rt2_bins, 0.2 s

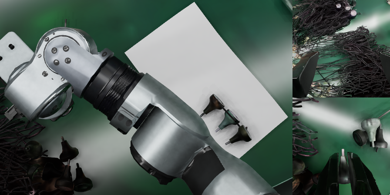R 277 43 54, 12 5 -99, 43 -90 1, 10. L 221 288 191, 77 -29 -57, -34 -94 2, 82. Camera 150 -43 717, 13 -6 -99, -30 -95 2

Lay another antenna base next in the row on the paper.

0 124 109 127 126 131 153 255 128 128 128 128 128 128 0
